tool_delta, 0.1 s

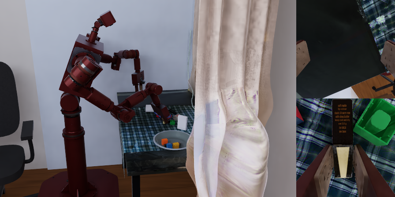R 115 829 1834, 37 91 21, 49 0 -87, 19. L -70 732 2190, 6 100 -5, -35 -3 -94, 74. Camera 850, 0 34 94, 100 0 0

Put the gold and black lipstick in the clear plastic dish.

R500500500500500500481 L498498500500500500500
